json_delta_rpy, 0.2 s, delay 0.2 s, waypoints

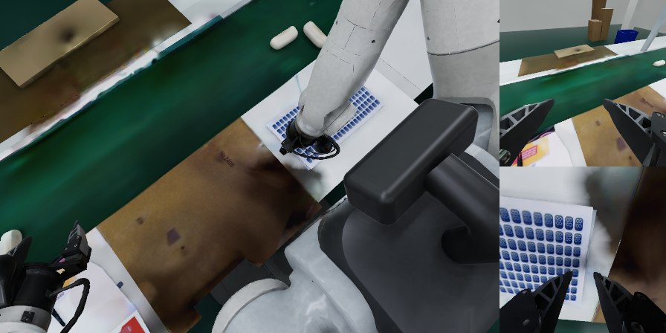R 261 -148 32, 17 1 -98, -10 100 0, 37. L 357 401 245, 76 -32 -57, -39 -92 0, 82. Camera 92 163 752, 25 -22 -94, -66 -75 1

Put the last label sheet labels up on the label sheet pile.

{"right": {"position": {"x": 19.7, "y": 22.6, "z": 60.0}, "rotation": {"roll": 0.1, "pitch": -0.2, "yaw": -1.0}, "grip": 0.45}}
